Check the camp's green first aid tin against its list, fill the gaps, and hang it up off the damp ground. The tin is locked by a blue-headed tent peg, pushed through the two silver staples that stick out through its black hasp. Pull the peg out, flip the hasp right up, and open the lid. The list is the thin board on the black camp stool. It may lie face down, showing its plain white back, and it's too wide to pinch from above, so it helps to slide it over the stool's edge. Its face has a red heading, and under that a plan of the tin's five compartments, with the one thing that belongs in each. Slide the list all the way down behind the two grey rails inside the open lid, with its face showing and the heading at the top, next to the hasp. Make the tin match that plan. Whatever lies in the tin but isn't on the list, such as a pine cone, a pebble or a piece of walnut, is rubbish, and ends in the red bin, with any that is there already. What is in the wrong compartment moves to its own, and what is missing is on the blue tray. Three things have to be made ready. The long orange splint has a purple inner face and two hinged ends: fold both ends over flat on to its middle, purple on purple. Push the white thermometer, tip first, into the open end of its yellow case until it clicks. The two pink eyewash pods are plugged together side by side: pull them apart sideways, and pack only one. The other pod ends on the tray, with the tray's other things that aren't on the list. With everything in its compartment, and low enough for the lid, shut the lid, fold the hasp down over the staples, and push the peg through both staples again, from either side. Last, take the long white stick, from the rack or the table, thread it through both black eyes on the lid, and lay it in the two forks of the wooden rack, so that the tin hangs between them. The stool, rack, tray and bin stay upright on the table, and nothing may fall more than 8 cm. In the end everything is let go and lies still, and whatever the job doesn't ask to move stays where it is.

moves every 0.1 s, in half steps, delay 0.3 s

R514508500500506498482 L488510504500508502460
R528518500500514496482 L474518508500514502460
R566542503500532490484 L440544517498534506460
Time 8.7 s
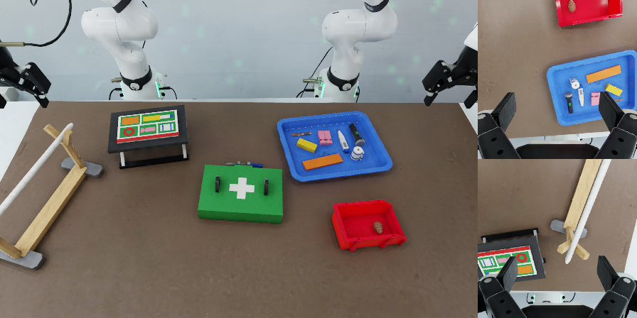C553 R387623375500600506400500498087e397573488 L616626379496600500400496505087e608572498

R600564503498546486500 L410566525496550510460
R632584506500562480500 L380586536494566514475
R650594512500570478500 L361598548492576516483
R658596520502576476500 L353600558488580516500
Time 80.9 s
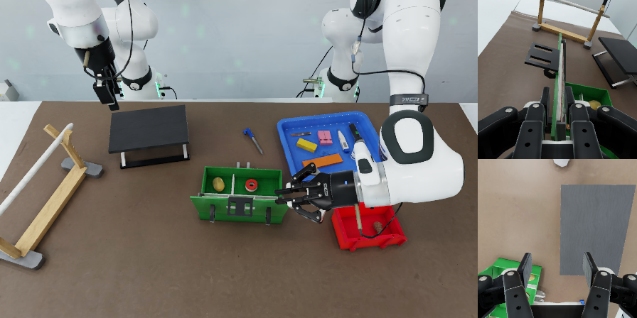C553 R424641399502600497482503598059e401571518 L522656340409541509501480598020e599598450

L380508626453548449500
L388530619453554449530
L403552605453556449530
L429592581457560451528
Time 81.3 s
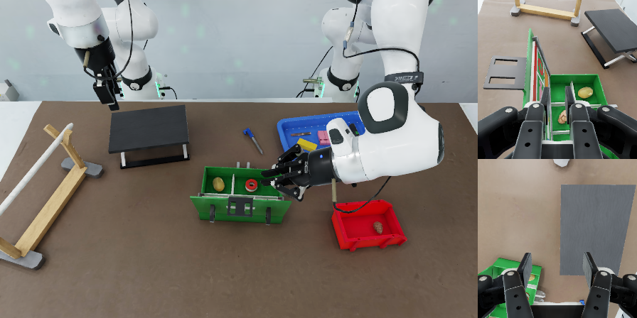C553 R424641399502600497482503598059e401571518 L512654353421559516515494599020e594593456

L447624559461562451515
L461654542467566454500
L466672528471568454500
L466670516477566458500
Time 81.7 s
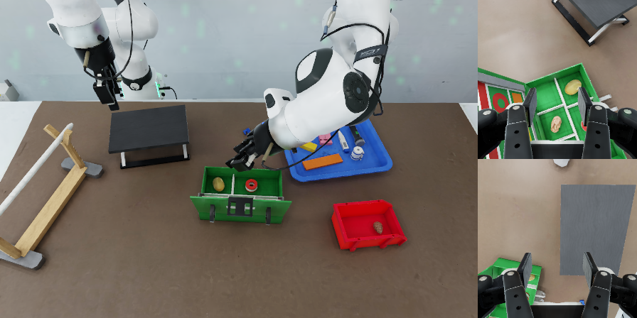C553 R424641399502600497482503598059e401571518 L496660370444580519542508590049e586589464

L462656508479562460500
L466618496484548470500
L472584488488538476500
L484546480492524486500
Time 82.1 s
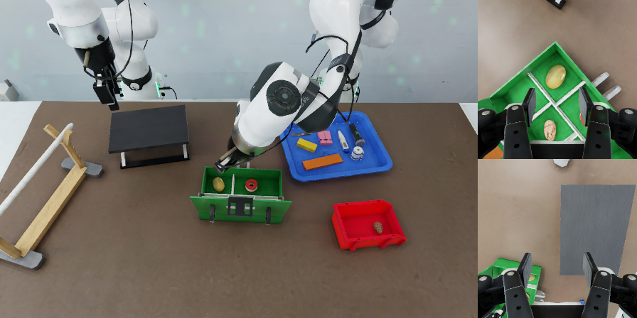C553 R424641399502600497482503598059e401571518 L492684379471593522571505571049e577594462

L496520476494516490500
L504506476496510492500
L508502480496508494500
L506504482498506494500
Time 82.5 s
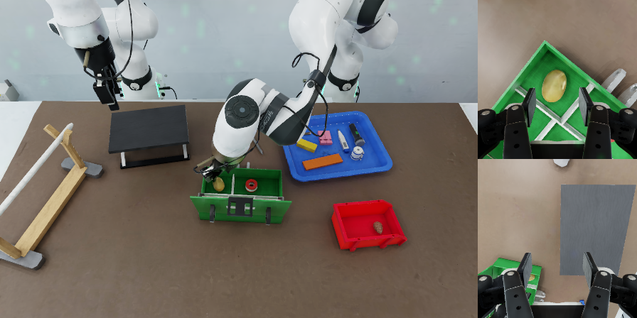C553 R424641399502600497482503598059e401571518 L487697381484596521581501558049e570601458

L508506484498506494500
L504506486498506494500
L498504486
L496502490
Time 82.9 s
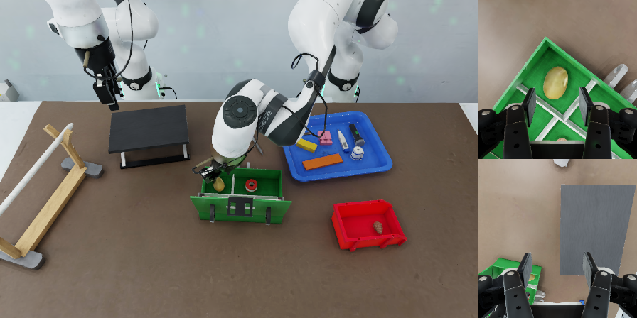C553 R424641399502600497482503598059e401571518 L488697380485597520583501556049e570602458

L496500496
L496500500
hold
L500496504
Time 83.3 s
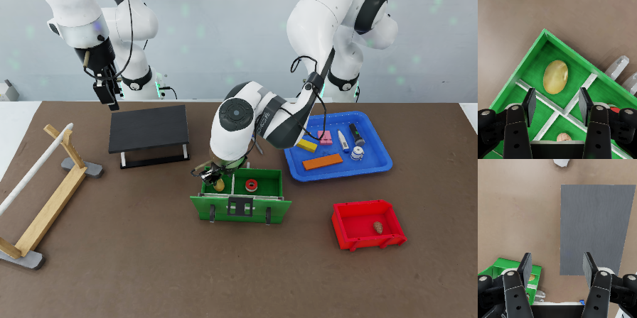C553 R424641399502600497482503598059e401571518 L488698378488597520584499555049e569604457

L500498504
L500498504
L502498504
L502498504
L502498504
L502498502
L502498502
L502498502
L502498502
L502498502
L502498502
L502498502
L502508506
L500518508
L498536510
L496546512
L494548508
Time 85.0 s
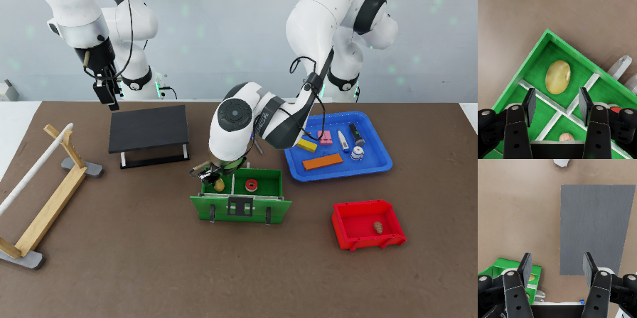C553 R424641399502600497482503598059e401571518 L488698378488597520584499554049e569605456

L492548504
L490544500
L490540498
L488536496
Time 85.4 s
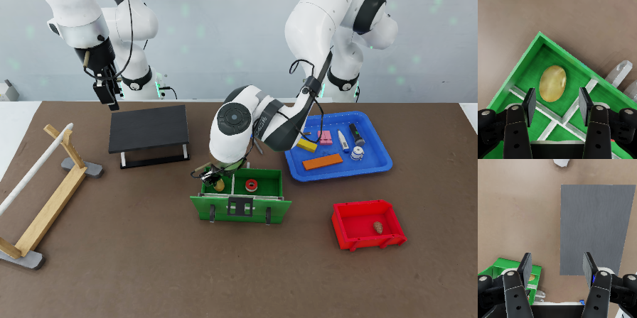C553 R424641399502600497482503598059e401571518 L488702380489597521584498554049e568605456

L488534496
L488534496
L488530494
L490528494
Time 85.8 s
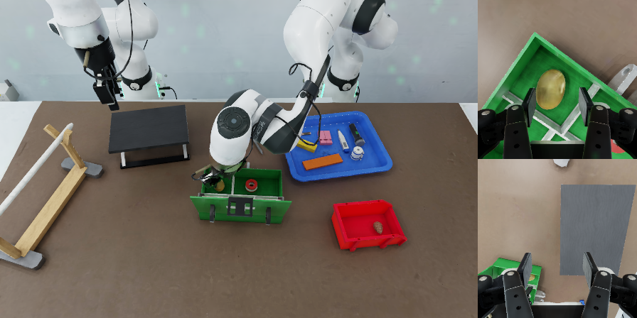C553 R424641399502600497482503598059e401571518 L488706381489597521584498554049e568605456

L490526492
L490522492
L490518492
L490516492
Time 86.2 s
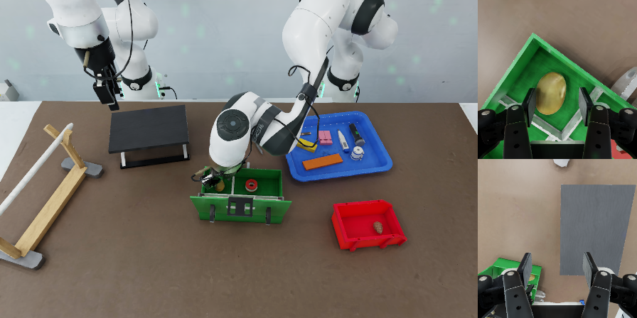C553 R424641399502600497482503598059e401571518 L488708382489597521584498554049e568606456

L490516492
L492516494
L494512496
L498506498
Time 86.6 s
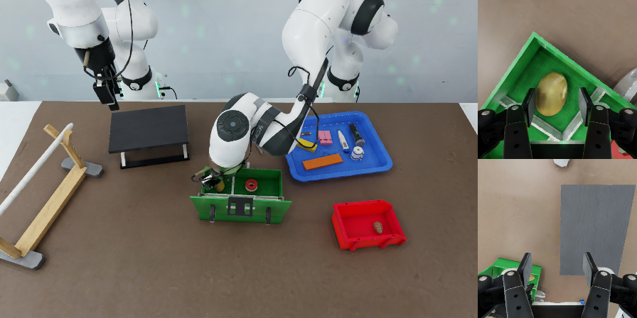C553 R424641399502600497482503598059e401571518 L487709382488597521584498554049e568606456

hold
L500496498
L500494498
L500494498
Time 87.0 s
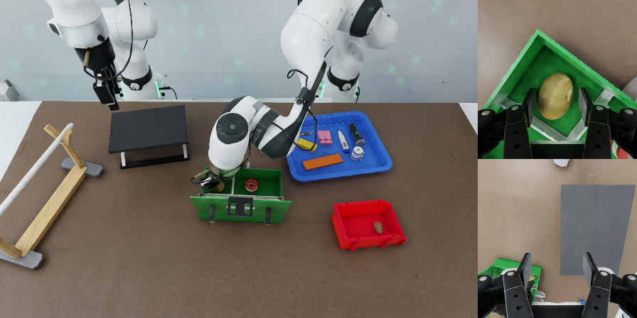C553 R424641399502600497482503598059e401571518 L486711381488597520584499555049e567607456

L500494498
L500494498
L500494498
L500496498
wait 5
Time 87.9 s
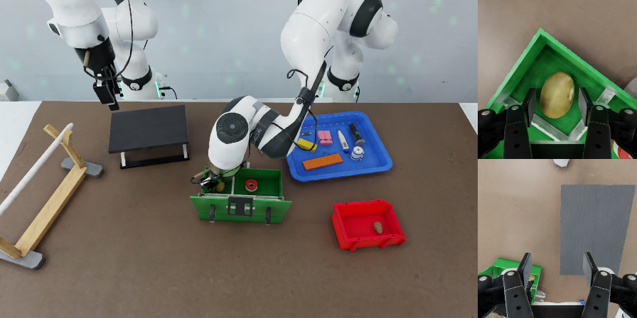C553 R424641399502600497482503598059e401571518 L486711381488597519584500555049e567607456

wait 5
L502500502502500500460
L502498500502500500460
L502498500500500502460
L500500500500500502468
L498500500500500502468
L498500502500500502468
